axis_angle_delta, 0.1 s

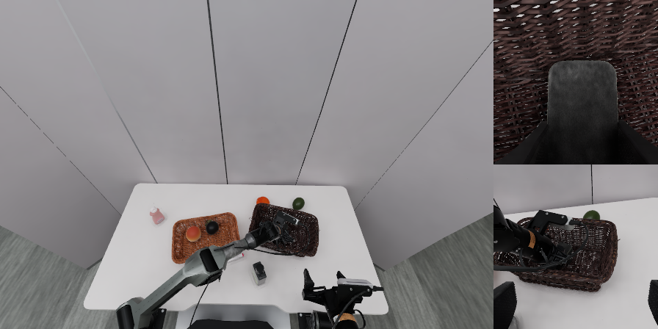R 116 -289 281, 89 3 -46, -2 -100 -10, 100. L 361 -202 32, 38 -29 -88, -51 -86 6, 49. Camera -64 -50 1000, 66 0 -75, 1 -100 1

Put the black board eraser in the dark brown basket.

right position: 0.0 0.0 0.0
left position: 0.0 0.0 0.0; rotation: -0.76 0.51 0.39 0.1; gripper: 1.1
